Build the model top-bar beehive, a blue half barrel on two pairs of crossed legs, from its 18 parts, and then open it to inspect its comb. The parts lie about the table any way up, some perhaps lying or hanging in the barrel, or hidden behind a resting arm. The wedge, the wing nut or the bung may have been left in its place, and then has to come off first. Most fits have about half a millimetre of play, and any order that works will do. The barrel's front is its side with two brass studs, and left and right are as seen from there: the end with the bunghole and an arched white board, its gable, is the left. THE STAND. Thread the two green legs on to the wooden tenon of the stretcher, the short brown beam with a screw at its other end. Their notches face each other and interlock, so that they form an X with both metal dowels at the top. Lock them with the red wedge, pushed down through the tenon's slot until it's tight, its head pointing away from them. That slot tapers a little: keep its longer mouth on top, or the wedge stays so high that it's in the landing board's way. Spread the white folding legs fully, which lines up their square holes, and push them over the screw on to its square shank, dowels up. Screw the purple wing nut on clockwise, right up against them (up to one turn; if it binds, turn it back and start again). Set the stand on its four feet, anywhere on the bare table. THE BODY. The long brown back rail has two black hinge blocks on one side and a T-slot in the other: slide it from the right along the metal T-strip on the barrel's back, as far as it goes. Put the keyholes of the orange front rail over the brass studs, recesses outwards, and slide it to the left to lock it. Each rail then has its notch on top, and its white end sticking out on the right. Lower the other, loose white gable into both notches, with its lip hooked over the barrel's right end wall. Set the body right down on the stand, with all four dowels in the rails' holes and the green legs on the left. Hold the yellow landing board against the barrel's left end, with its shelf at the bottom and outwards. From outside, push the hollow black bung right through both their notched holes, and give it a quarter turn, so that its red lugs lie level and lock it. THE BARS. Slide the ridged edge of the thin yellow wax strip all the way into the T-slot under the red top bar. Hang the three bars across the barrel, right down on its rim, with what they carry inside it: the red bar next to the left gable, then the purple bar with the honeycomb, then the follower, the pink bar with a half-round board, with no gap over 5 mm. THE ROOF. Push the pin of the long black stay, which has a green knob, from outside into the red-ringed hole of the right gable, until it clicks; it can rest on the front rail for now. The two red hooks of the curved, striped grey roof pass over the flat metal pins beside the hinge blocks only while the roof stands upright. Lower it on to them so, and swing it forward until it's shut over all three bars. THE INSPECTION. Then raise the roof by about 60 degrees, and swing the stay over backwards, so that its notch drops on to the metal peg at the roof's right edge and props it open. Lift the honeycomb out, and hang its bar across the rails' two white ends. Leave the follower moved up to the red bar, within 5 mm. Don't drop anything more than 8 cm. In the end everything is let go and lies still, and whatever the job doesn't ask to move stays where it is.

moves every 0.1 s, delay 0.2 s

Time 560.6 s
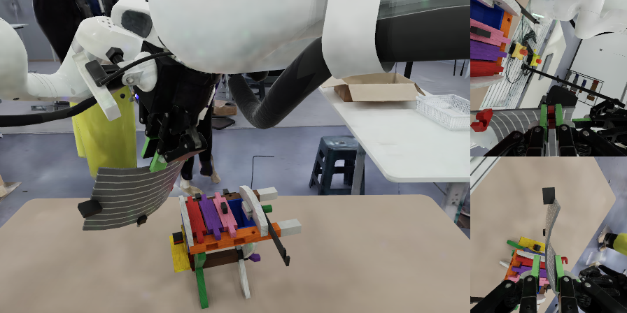C526 R470556361458588524446455571021e588508266 L478565384541544420543413475010e401533335

R496508502
R497505501
R496507503
R497506503
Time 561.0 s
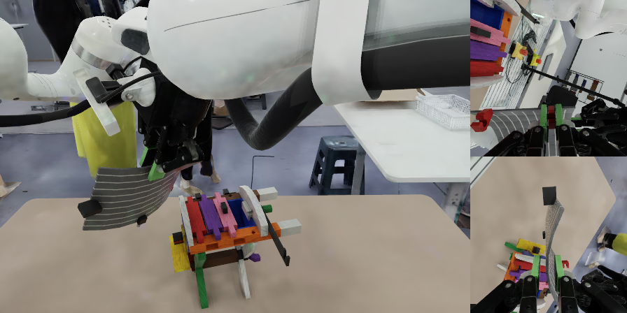C526 R469560362458587525446454570021e588508267 L478564384541544420543413475010e401533335

R498505501
R498505501
R497507502
R497506502
